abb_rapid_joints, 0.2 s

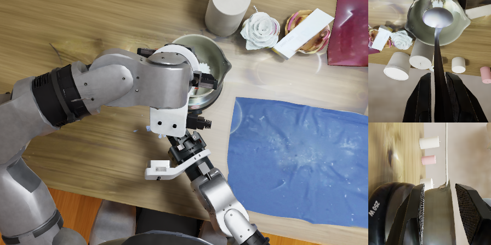R joints -8 -18 44 -16 -69 6 4, 258 55 110, 72 69 -9, 17 -5 98, 29. L joints -123 53 -87 3 -1 -27 -75, 315 37 263, 42 -11 -90, -3 99 -14, 13. Camera 141 33 870, 14 -2 -99, 21 -98 5
T_ROB_R: MoveAbsJ [-8.4,-17.9,44.5,-15.7,-68.8,6.2,4.0], vmax, fine, tool0;
T_ROB_R: g_MoveTo 29.5;
T_ROB_L: MoveAbsJ [-123.3,53.1,-86.7,3.3,-1.0,-27.2,-75.3], vmax, fine, tool0;
T_ROB_L: g_MoveTo 13.4;

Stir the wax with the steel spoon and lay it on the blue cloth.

T_ROB_R: MoveAbsJ [-10.3,-14.5,46.1,-12.3,-70.8,6.8,1.9], vmax, fine, tool0;
T_ROB_R: g_MoveTo 29.6;
T_ROB_L: MoveAbsJ [-124.9,51.0,-88.2,4.9,2.2,-28.1,-73.6], vmax, fine, tool0;
T_ROB_L: g_MoveTo 0.0;
